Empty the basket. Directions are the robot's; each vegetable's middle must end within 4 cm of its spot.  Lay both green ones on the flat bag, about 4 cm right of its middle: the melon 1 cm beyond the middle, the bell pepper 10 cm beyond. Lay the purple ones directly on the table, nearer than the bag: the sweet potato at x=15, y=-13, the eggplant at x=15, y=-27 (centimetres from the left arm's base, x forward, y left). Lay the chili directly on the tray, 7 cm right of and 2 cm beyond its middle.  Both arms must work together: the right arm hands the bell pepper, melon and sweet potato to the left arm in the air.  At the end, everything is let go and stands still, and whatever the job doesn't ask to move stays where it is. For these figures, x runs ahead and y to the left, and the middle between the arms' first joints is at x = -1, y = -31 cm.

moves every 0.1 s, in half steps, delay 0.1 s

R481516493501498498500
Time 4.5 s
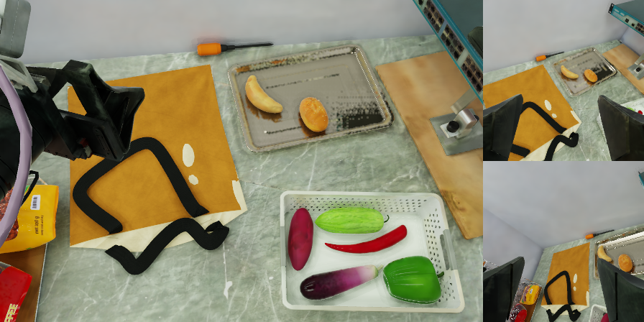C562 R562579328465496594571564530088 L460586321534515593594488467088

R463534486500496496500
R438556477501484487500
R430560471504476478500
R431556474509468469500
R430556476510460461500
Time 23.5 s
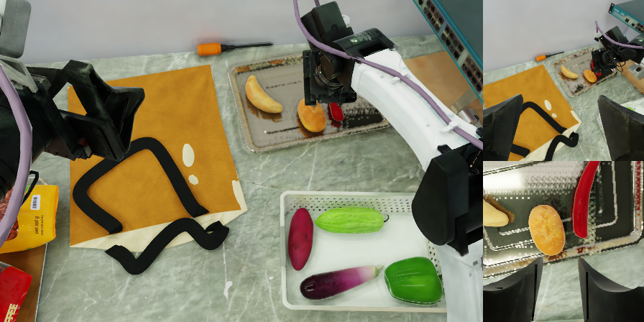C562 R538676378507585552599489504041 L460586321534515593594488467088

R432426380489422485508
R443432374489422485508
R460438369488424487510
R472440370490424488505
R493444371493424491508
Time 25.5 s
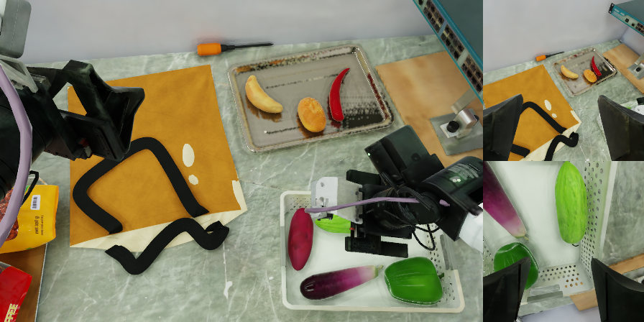C562 R554674311477595520508482598073 L460587321534515593594488467088

R485492494504486512500
R485490490504488512500
R486492486502490511500
R487492484500492511500
R489492483501492509500
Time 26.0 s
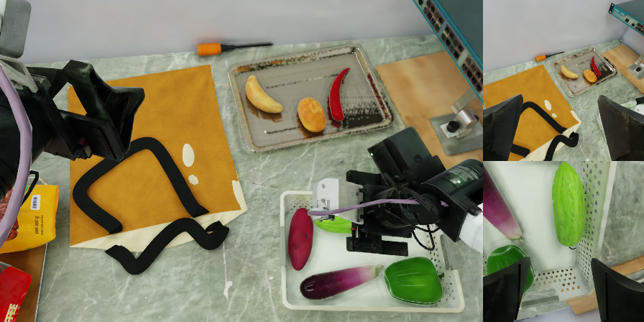C562 R554674312476595521507480598073 L460587321534515593594488467088

R489494483499492508500
R489494483499492508500
R489494483499492508500
R489494483499492508500
R489494483499492508500
R491494484499492508500
R493498485500494506500
R495500490
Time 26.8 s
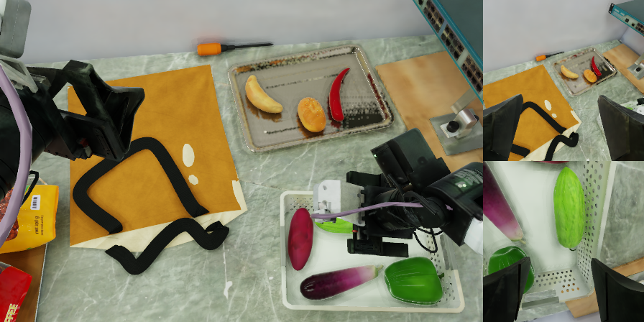C562 R553673312472594521505479598073 L460587321534515593594488467088

R498504493
R498504495
R498502495
R498504495
R498502495
R498502495
R498502495
R498502495
R498502495
R498502495
R477502500498496499493
R454502502498496499493
R440504507498494499495
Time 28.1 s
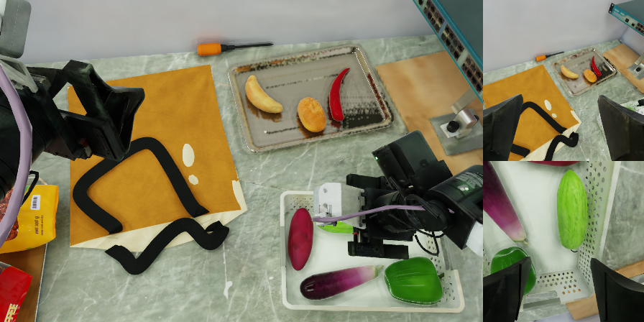C562 R551674310471594519502480598067 L460587321534515593594488467088

R436502516500496500500
R444502528
R452504531507502503500
R463516531508502501500
R471526532508502501500
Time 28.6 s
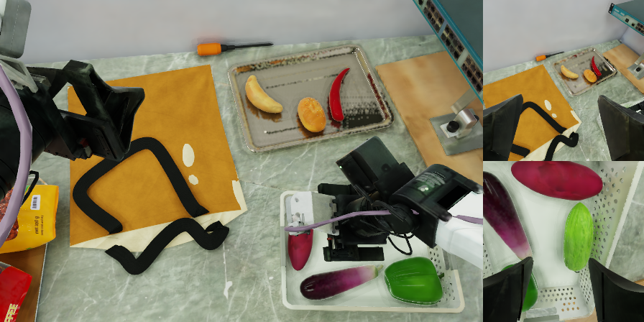C562 R541677309470594515496483598066 L460587321534515593594488467088

R480546531506504500500
R487562527504504500500
R495556519503504497500
R496550522505504498500
R493538523506504500500
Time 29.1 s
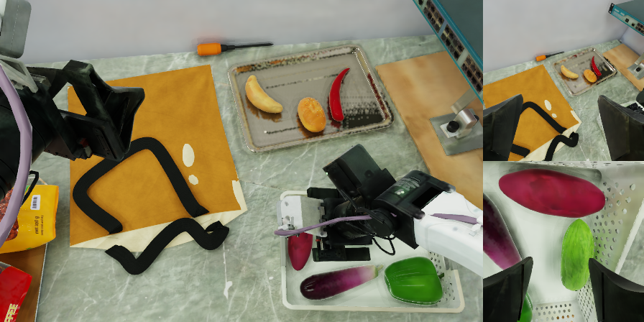C562 R539686312469594515496482598066 L460587321534515593594488467088

R496540522506504500500
R499538519503504497500
R498532516
R501530513
R505532508
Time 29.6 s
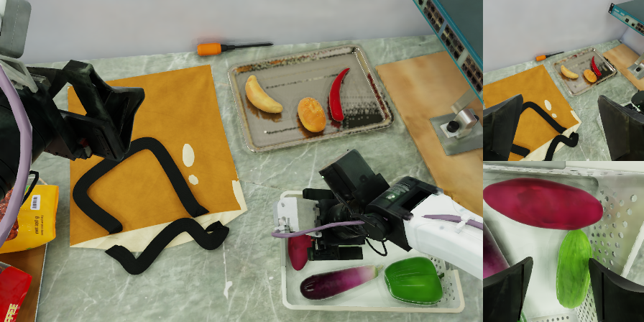C562 R537690314467593518496480598066 L460587321534515593594488467088

R507534505500504496500
R509538504498504493500
R513538499497504492500
R513530499495504492500
R509516505500504496500
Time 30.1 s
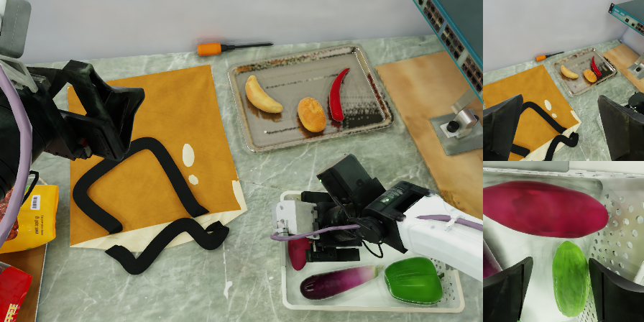C562 R538695313468593517496481598066 L460587321534515593594488467088

R505508510
R505508510
R505508508
R505508508
R505508508
R505508508
R505508508
R505508508
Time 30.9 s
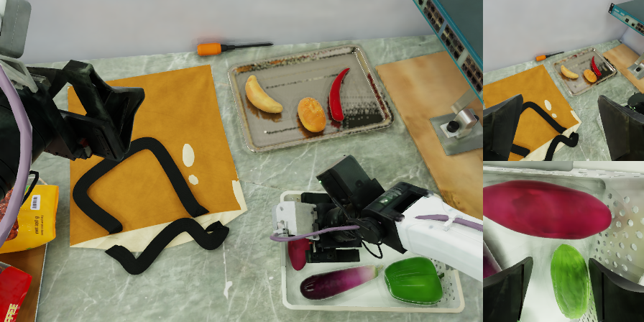C562 R538695314468593517496480598066 L460587321534515593594488467088

R506506507
R504502506
R504500506
R505500504
R505500504
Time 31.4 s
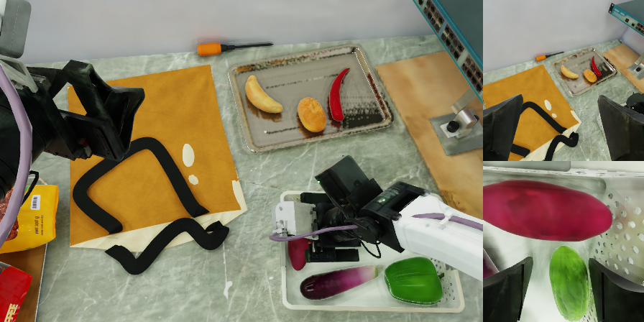C562 R538696314469593518496480598066 L460587321534515593594488467088

R505500504
R505500504
R505500504
R505500504
R503500503
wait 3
R500500500500500500460 L505510498
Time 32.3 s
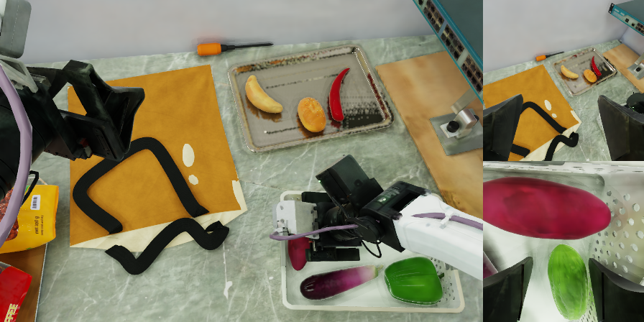C562 R538696315470593518497480598066 L460587321534515593594488467088

R500500500500500500460 L510522497498502499500
R500500500500500500460 L512532496
R500500500500500500462 L513530494500502496500
R500500500500500500462 L514528492501504492500
R500500500500500500462 L516528491502504490500
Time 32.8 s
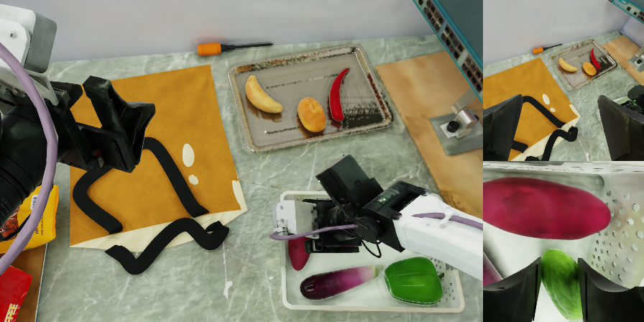C562 R538696315470593518497480598039 L462594320536519591593487466088

R499478497 L523534491499508487500
R500456494 L527538491497512484500
R499424491 L531542491496514481500
R492392493 L535544488496516481500
R483378500503502508490 L537542486497518480500
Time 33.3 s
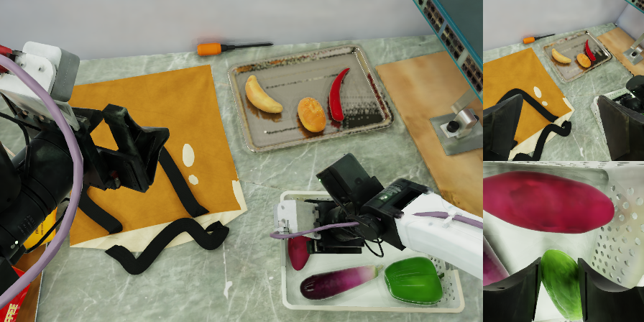C562 R539690314471594517498481598039 L465606319541523588591480463088

R480382497498504512490 L539542487495518479500
R479402492488512525490 L540542485495520479493
R473412487479516539490 L542544486495520479493
R465418491475522555490 L542544486495520479495
R453414499476526564490 L540542485496520477500
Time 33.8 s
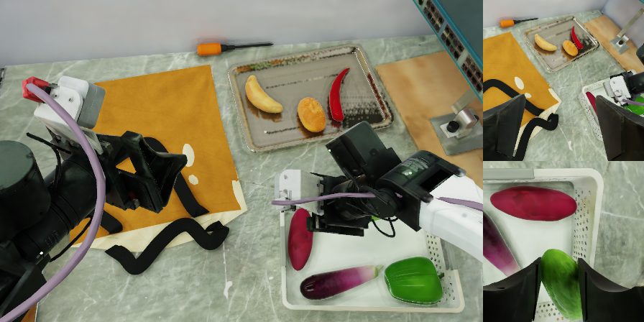C562 R536675317460590517510485598039 L471619317550526583585469458081

R438414504476526570490 L540540485496520477500
R428414509479526573490 L541540483496520477500
R420412519482526576490 L540536485497520480500
R415408526484526577490 L537530486497518480500
R415410526485526580490 L537526488499518480500
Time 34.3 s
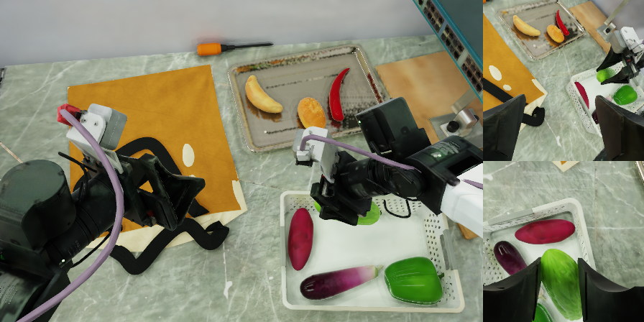C562 R529667319437576516531506595039 L476631315559527577579459454081

R418416524483524579490 L538528489498518482500
R423420522484524577490 L538530491497516484500
R424412527485524578490 L537530493497514486500
R424406531487526579490 L536528496499512487500
R427400534487526579490 L532526499500510489500
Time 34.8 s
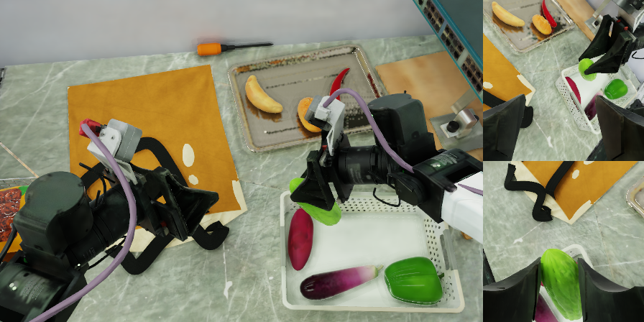C562 R517661325415547525544536582039 L481639314566525571572451450081

R429396535489526579490 L532522501502508490500
R427396534490526577490 L529520502501508492500
R425402534491526576490 L528516504501506492500
R425406534489526573490 L525512507502504494500
R432406534494522560490 L525512507
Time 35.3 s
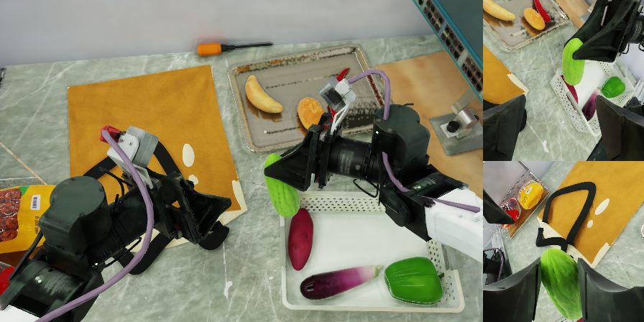C562 R507652331409519538541560569039 L485644314569524568569449448081

R442406536501518548490 L522512509
R462418526507512533490 L514508508
R476426519510508523490 L508506507
R485434511513504516490 L502500505
R487444506515502512490 L501502503
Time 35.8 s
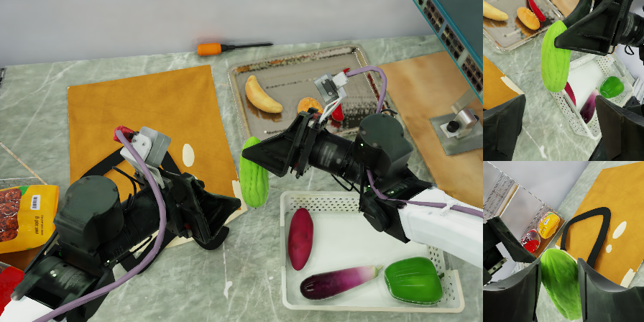C562 R500647335411505545535572560039 L488645315571522567567449446081

R488448504515500510490 L501504503
R486448503515500510490 L501504503
R486450503515500510490 L502506501
R487452501514500508490 L502506501
R487452501514498508490 L501506503
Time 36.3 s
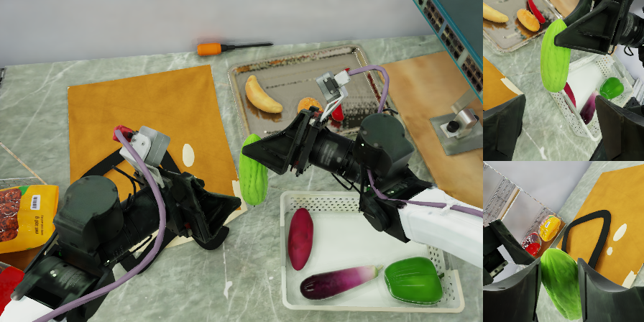C562 R500646336412504547534572560039 L488645315571522567567449446081

R487454501514498508490 L502506501
R487452501514498508490 L502506501
R487454499514498508490 L502506501
R487454499514498508490 L502506501
R487454499514498508490 L502506501
R487454499514498508490 L502506501
R487454499514498508490 L502504501
R487458499512498507490
R492468499511500506490
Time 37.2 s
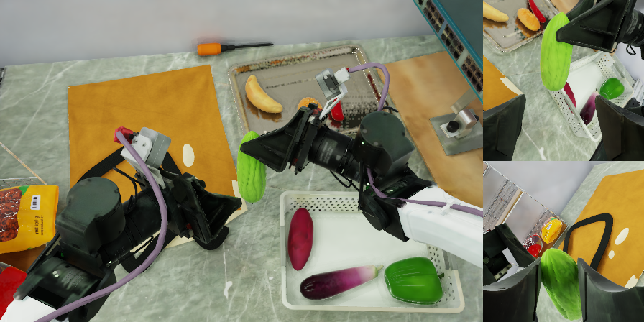C562 R499643336411501546533572562038 L489646315570522568567448447081

R498480499507500503490
R500490500
R502492501
R502492501
R502492501
R502492501
R502492501
R502492501 L511508515506502502500
R502492501 L523514530512504502500
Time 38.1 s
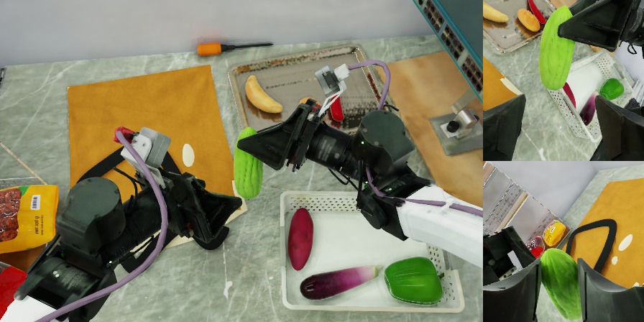C562 R498641336411499546532570564038 L489646316570521568567448447081

R500492500 L535520543522504504500
R500494500 L539518549530506505500
R500492500 L545506551535506505500
R502494501 L546494554535504505500
R502494501 L547486552529502502500
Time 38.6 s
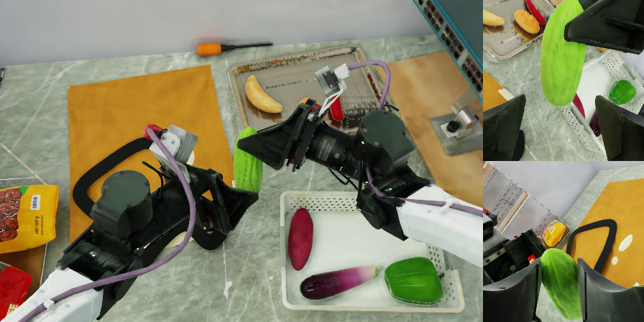C562 R498641336411499546532570564038 L496654322572520566566453442081

R502494501 L545476551526500499500
R500494500 L537462550522498498500
R500494500 L532454546523498496500
R501494498 L519454535520498497500
R502494501 L512456524516500497500
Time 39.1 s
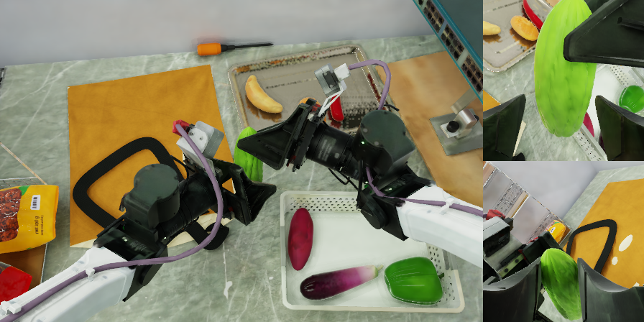C562 R498641336411499546532570564038 L503658328573517566566457439081

R500494500 L506460519513500499460
R502494501 L506460517513500499460
R500494500 L504464517513500499460
R501494498 L504466517513500499460
R501494498 L504466517511500498460
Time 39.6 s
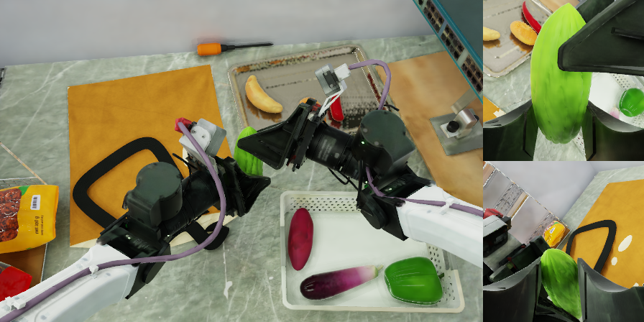C562 R498641336411498546532570564038 L504657328573517566566458438041

R501494498 L504466517511500498460
R501494498 L504466517511500498460
R501494498 L504466517511500498460
R501494498502500501530 L504466517511500498490
R501496498500500500531 L504468517511500500490
R500498496500498500529 L504470512511500500490
R500500496 L500484504506500500490
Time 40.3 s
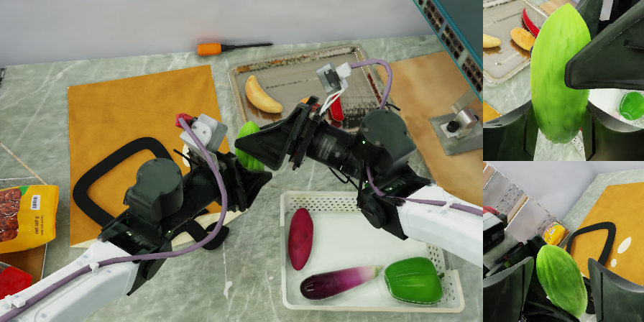C562 R498640337412498547532570564066 L505654330573514567566460437041

R519498490 L484498492
R540496485 L469498486
R557500479 L451502488499500504490
R572516474495500496500 L432510493497502507490
R570540469482504485500 L421530504493508523490
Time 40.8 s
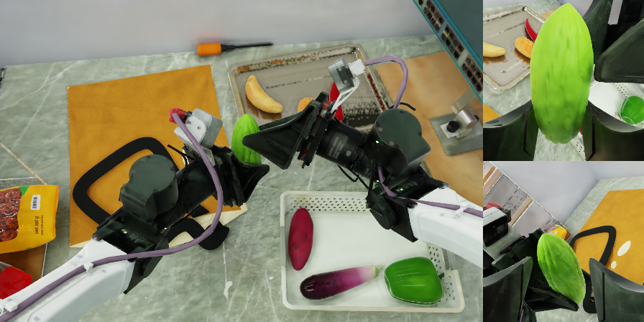C562 R504635336412494548531568566068 L500650332572510569567462436041

R562556466471508474500 L423554511486516537490
R557568464459512461500 L426566519480524552490
R556584466451518449500 L434560528481530561490
R554604469441524441500 L436572529477532566490
R554606476438528438500 L433592519471532570490
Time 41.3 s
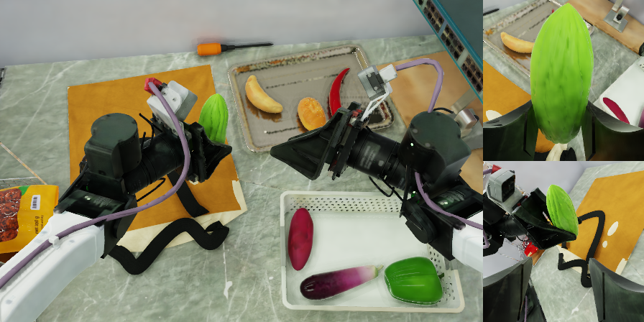C562 R514637330416514553546570555068 L486652344570529566571481433041

R553612469439530436500 L428602509466532573490
R553614462437530435500 L424600508466532573490
R553614456438530433500 L421592506467532571490
R556608455439530434500 L415590504467530571490
R557610457439530434500 L409586504466526573490
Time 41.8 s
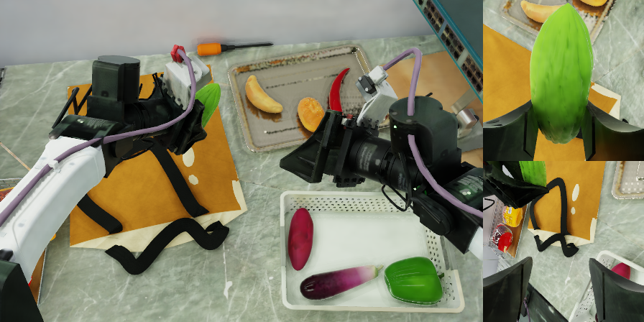C562 R519645327434548557571564529068 L476662355561559553565501424041

R558618454438532433500 L407584503466526573490
R559616452438532433500 L405582502466524573490
R560608450437534435500 L403582502467522571490
R562606451444532440500 L406582494470518557490
R563608447449530444500 L412580490472512545490
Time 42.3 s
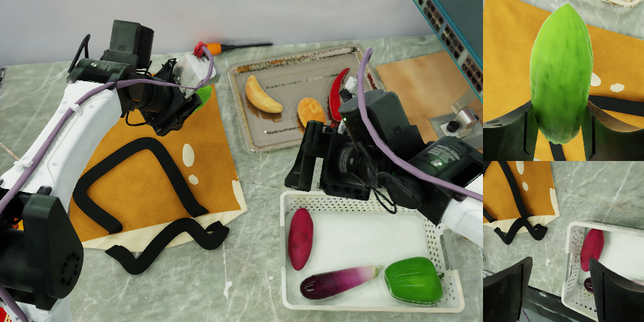C562 R524658323465582545592539499068 L462674368536585540549520415041

R558606449461522457500 L429574479474508529490
R547596456473516470500 L446566478481504516490
R535570469482510480500 L468544473484502509490
R530558471485508484500 L481528471486502503490
R521540478488506487500 L486524469486500503490
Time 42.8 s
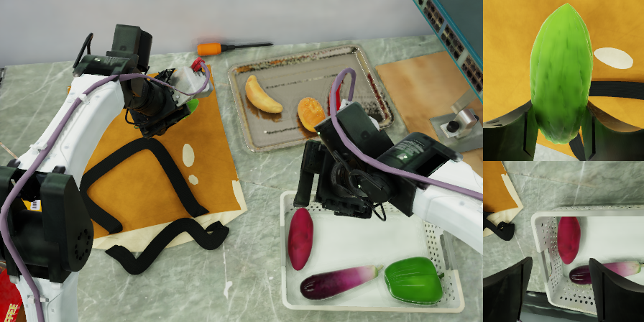C562 R529669319480591537596526488068 L454683369527590535544521412041

R519536479487504489500 L487524467485500501490
R519536477487504489500 L487524467485498501490
R519536477487504489500 L489524468485498501490
R519536477487504489500 L489524468485498501490
R519538477487504489500 L489524468485498501490
R519536477487504489500 L487524467485498501490
R521538478487504489500 L489524468485498501490
R521538478487504489500 L489524468485498501490
R521538478487504489500 L489524468485498501490
R522538476487504489500 L489524468485498501490
R522538476488504487500 L489524468485498501490
R519534477487504489500 L489524468485498501490
